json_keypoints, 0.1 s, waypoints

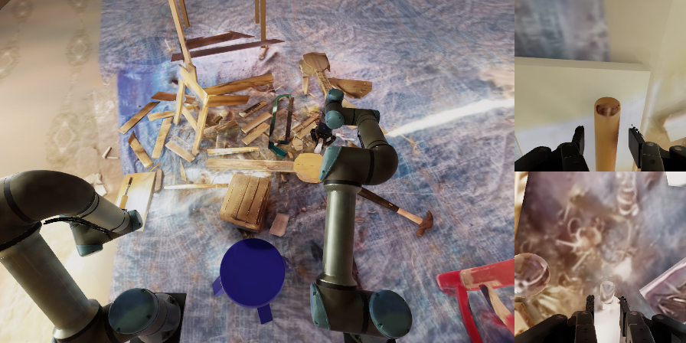R 825 -305 16, -16 8 -98, -45 -89 0, 26. L 427 646 44, 42 1 -91, -2 100 0, 49. Camera -97 -15 1152, 56 3 -83, 1 -100 -3
{"right": {"points": [843.6, -314.9, 134.0, 835.1, -284.2, 16.0, 814.1, -325.5, 15.9]}, "left": {"points": [376.1, 645.0, 153.0, 426.4, 680.3, 44.3, 427.5, 611.0, 44.4]}}

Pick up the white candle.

{"right": {"points": [843.0, -315.1, 154.1, 829.4, -295.6, 36.0, 819.8, -314.1, 35.9]}, "left": {"points": [376.1, 644.7, 183.1, 426.3, 680.5, 74.3, 427.6, 610.7, 74.4]}}
